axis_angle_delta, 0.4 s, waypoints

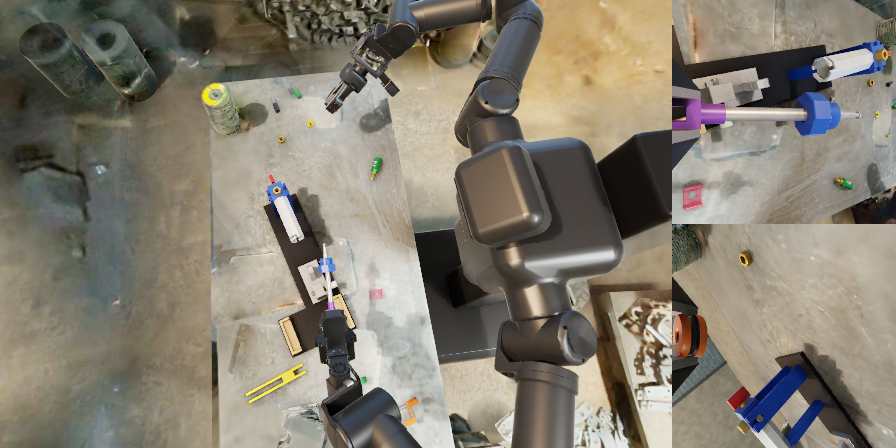R 292 -484 199, 70 43 -57, -5 82 57, 29. L 360 115 208, 0 -70 -72, -100 0 0, 22. Camera 364 209 1220, -4 -31 -95, -99 12 0

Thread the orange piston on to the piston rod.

right position: 2.8 11.3 2.4; rotation: 1.00 0.06 -0.04 19.4; gripper: 0.0
left position: 0.0 0.0 0.0; rotation: 0.24 0.94 0.23 0.1; gripper: 0.0
